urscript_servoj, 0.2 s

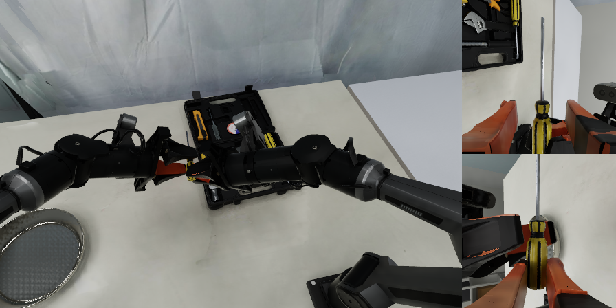R joints 28 69 -39 78 31 -12, 234 -28 252, 38 81 -45, -4 -47 -88, 17. L joints -28 86 -58 -73 41 10, 269 -9 251, 18 -88 -45, 2 -45 89, 44. Camera -92 -15 717, 60 -15 -78, -21 -98 2
servoj([0.4950, 1.2027, -0.6836, 1.3568, 0.5451, -0.2107]) # right
rq_move(212) # right
servoj([-0.4890, 1.5093, -1.0046, -1.2787, 0.7217, 0.1731]) # left
rq_move(142) # left

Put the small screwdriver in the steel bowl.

rq_move(255) # right
servoj([-0.5042, 1.5228, -1.0102, -1.2914, 0.6984, 0.1921]) # left
rq_move(140) # left
